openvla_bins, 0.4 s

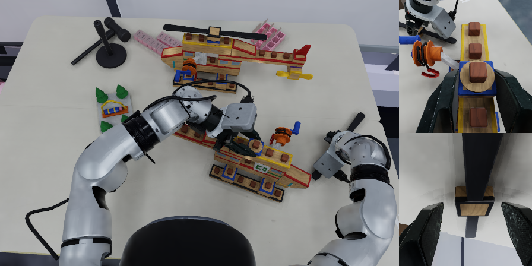R 377 31 735, 34 4 94, -73 -61 29, 55. L 114 27 569, 80 49 33, -35 85 -39, 31. Camera 700, 0 -42 -91

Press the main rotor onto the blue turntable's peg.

129 128 130 128 128 128 162 128 128 128 128 128 128 0
